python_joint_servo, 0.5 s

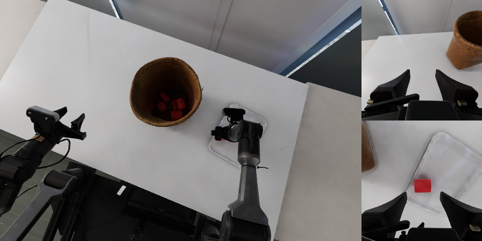R joints 12 114 -87 3 65 -11, 403 -224 92, 6 3 -100, 34 -94 -1, 78. L joints 2 43 -35 2 36 -2, 243 313 245, 79 9 -60, 4 -99 -10, 62. Camera 243 -74 843, 18 7 -98, 37 -93 0
right.servo_j([0.206, 1.987, -1.517, 0.045, 1.127, -0.200])
right.gripper.move(0.078)
left.servo_j([0.035, 0.752, -0.617, 0.029, 0.628, -0.031])
left.gripper.move(0.062)

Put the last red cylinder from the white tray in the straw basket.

right.servo_j([0.206, 2.006, -1.497, 0.050, 1.096, -0.204])
right.gripper.move(0.079)
